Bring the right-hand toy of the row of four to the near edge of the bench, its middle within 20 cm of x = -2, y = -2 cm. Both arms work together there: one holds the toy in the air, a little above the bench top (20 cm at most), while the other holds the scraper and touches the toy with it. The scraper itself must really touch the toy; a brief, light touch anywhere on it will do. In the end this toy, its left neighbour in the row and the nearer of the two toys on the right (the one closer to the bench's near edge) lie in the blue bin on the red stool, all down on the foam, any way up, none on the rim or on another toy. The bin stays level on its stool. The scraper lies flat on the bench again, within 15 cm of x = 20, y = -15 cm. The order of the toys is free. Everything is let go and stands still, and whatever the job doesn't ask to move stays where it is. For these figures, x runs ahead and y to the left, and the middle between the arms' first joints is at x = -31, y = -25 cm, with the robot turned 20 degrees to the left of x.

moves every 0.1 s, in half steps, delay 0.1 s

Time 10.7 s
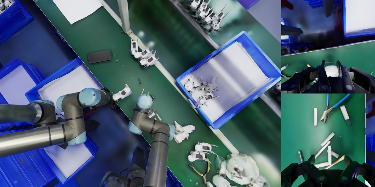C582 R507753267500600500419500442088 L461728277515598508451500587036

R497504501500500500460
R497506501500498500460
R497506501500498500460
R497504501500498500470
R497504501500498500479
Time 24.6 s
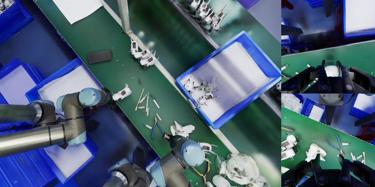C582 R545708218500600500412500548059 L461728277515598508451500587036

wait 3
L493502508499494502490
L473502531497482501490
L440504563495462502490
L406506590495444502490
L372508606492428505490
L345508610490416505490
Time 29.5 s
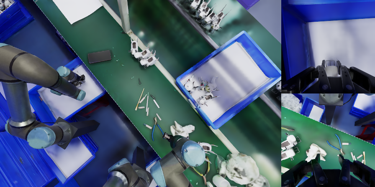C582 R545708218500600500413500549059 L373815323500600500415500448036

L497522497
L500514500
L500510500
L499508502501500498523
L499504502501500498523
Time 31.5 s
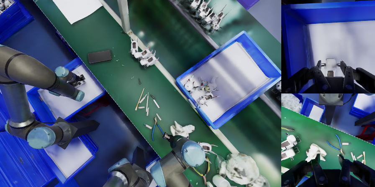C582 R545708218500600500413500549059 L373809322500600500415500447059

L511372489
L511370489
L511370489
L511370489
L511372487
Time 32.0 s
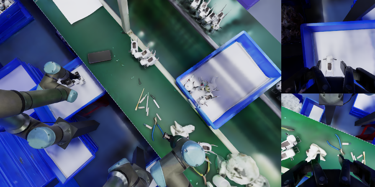C582 R545708218500600500413500549059 L375779318500600500415500447059

L519372490
L526370493
L540374496502512501500
L546376496502520501500
L559384501502534501500
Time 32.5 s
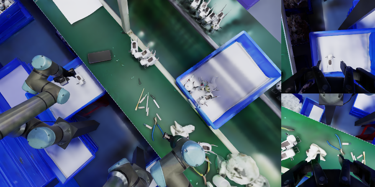C582 R545708218500600500413500549059 L380751316500600500413500450059

L567386504501538498500
L577392506500542500500
L581394505500540500500
L584398504500540500500
L583398506501540498500
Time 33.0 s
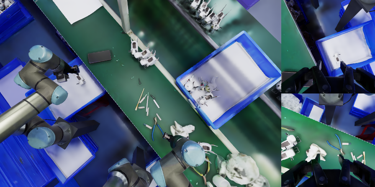C582 R545708218500600500413500549059 L396726316500600499402499478059

L584400504501540498500
L583400506503538499500
L567420504502530501500
L552438505500524500500
L527470502500512500500
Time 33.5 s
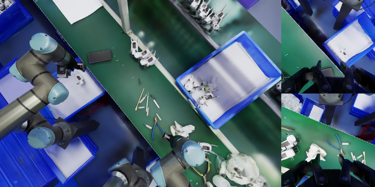C582 R545708218500600500413500549059 L413706317500600500400500506059

L515486501
hold
hold
hold
L512496507500504500500
L546490524500516500500
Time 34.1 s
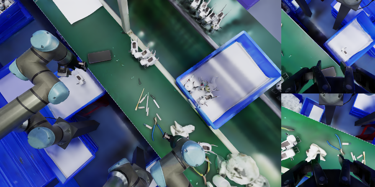C582 R545708218500600500413500549059 L416703317500600500400500510059

L597484549500532500500
L651484570500546500500
L694494582500558500500
L725508583500566500500
L746530574499572502500
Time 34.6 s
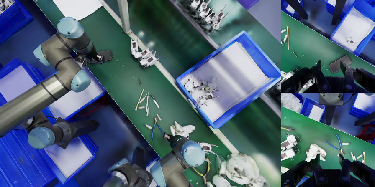C582 R545708218500600500413500549059 L444701330500600500408500540059

L755548560499574502500
L749568543499572502500
L726578526500566500500
L691580508500556500500
L646568498500544500500
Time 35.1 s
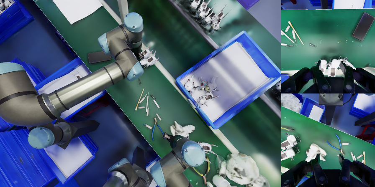C582 R545708218500600500413500549059 L499713342500600500443500582059

L591546496500528500500
L539522498500512500500
L511508500
hold
hold
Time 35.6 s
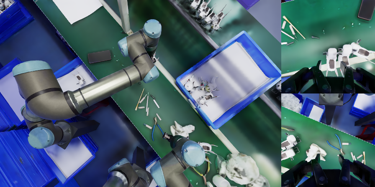C582 R545708218500600500413500549059 L514721341500600500457500590059

hold
L501514503
L502524505498502499500
L500534506
L498524506
L499524504
L498526506499502502500
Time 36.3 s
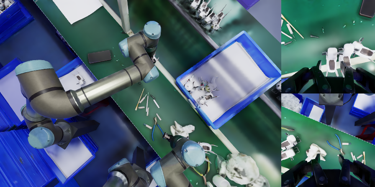C582 R545708218500600500413500549059 L515725342500600500457500590059

L498532506
L498532506
L499534502
L497536501
L496536500
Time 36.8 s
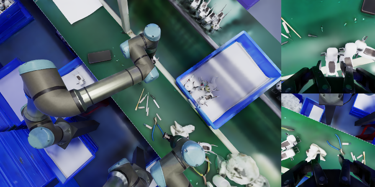C582 R545708218500600500413500549059 L515732343500600499458500591059

L497536501
L497536501
L497530501
L497526501
L497522501
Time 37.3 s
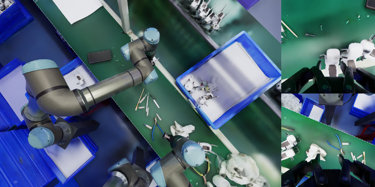C582 R545708218500600500413500549059 L515738343500600499458500591059

L497516501
L496510500
L497506501500502500460
L497504501500502500460
L497502501500500500460
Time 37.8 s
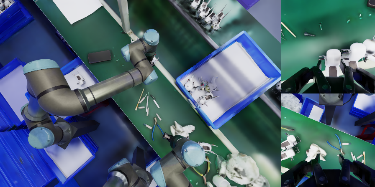C582 R545708218500600500413500549059 L515741343500600500459500591049

L497502501499500502460
L497502501499500502463
L498502499500500500463
L498502499500500500463
hold
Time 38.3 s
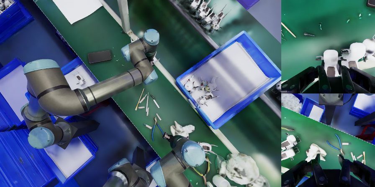C582 R545708218500600500413500549059 L515741343500600500459500591037

hold
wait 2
L504500489
L509496478
L514494469
L515492465
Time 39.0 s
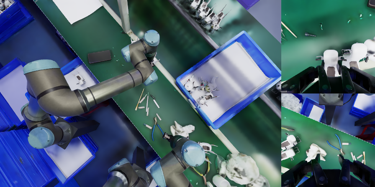C582 R545708218500600500413500549059 L515741341499600500459500591037

L510492478
L504484489
L501478498
L501456498
L501436498
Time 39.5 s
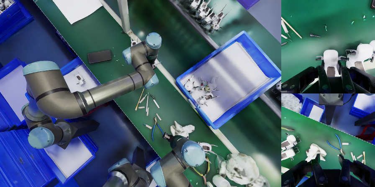C582 R545708218500600500413500549059 L516739337499600499459500591037

L472416479
L445408460
L419408444
L418412441
L414416440
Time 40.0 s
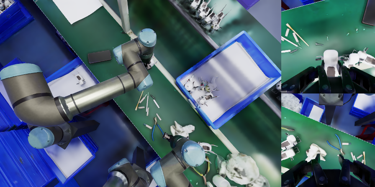C582 R545708218500600500413500549059 L506721330499600499459500591037

L416418440
L432434453
L450448464
L475472480
L489486489
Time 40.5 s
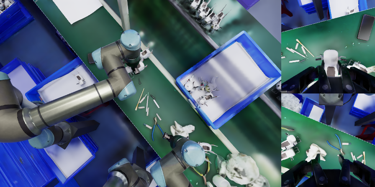C582 R545708218500600500413500549059 L491707320499600499459500591037

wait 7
L490500509500496500490
L461504530500488500490
L413510559500476500490
L362516582500464500490
L316522597500454500490
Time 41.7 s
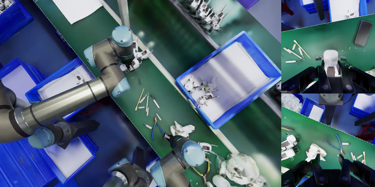C582 R545708218500600500413500549059 L481707325500600499450500587037

L274528600500444500490
L237534591500434500490
L207538568500426500490
L186544537500422500490
L296530514500450500490
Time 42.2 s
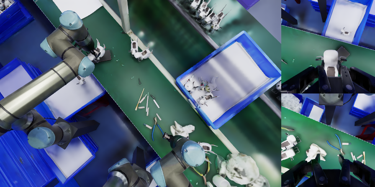C582 R545708218500600500413500549059 L425714345500600499415500553037

L292534490500448500490
L270540464502440501490
L294536463500446500490
L309536440500446500490
L302542414500440500490
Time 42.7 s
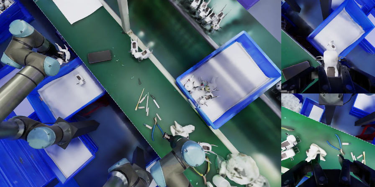C582 R545708218500600500413500549059 L376722340500600500401500513037

L239562365500418500490
L279558350502424501490
L317558341500430500490
L354552342499436502490
L388546355500444500490
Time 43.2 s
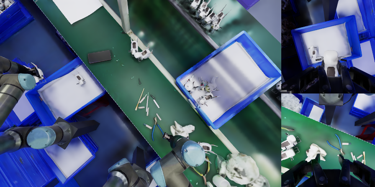C582 R545708218500600500413500549059 L329735310500600500409500458037

L418538377500454500490
L446530407500466500490
L471520442500480500490
L488508474500492500490
L497502492
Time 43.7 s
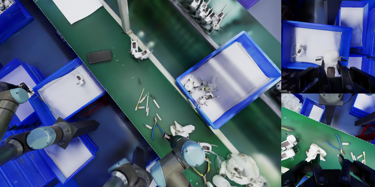C582 R545708218500600500413500549059 L314742287500600500425500434037

hold
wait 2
L498504506
L494516515
L489534528
L483554539
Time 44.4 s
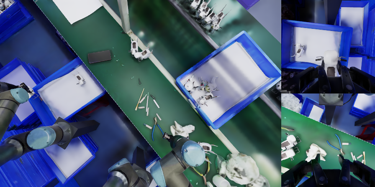C582 R545708218500600500413500549059 L313744288500600500425500434037

L480574546
L479594550
L478610547
L477624543
L481634533
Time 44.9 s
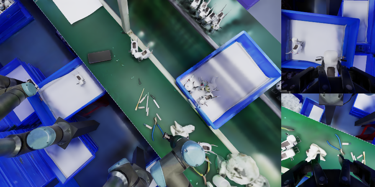C582 R545708218500600500413500549059 L309763299500600500425500434037

L485642522
L488644508
L491642496
L495634485
L498622478
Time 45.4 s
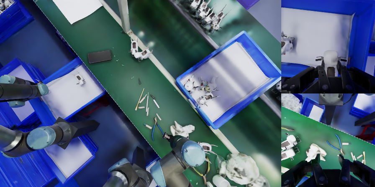C582 R545708218500600500413500549059 L306794302500600500425500434037

L502606473
L504588474
L505566476
L502540484
L501518492
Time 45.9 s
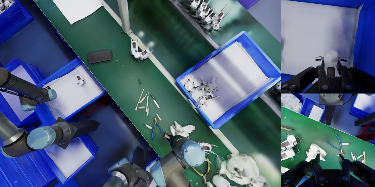C582 R545708218500600500413500549059 L306815297500600500425500434037

L499506497
hold
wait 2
L501514498
L501524498499498502490
L501522498
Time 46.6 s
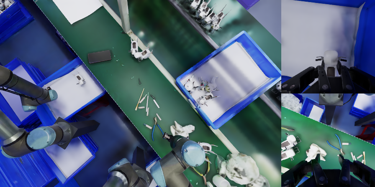C582 R545708218500600500413500549059 L306817296500600500425500434037

L500516500
L500512500
L500510500500500500523
L500504500500500500523
L500500500500500500523
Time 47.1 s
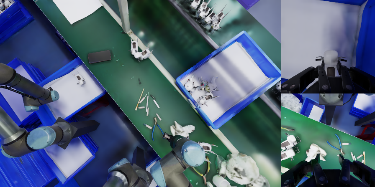C582 R545708218500600500413500549059 L306821296500600500426500433040

L500500500500500500516
hold
hold
hold
hold
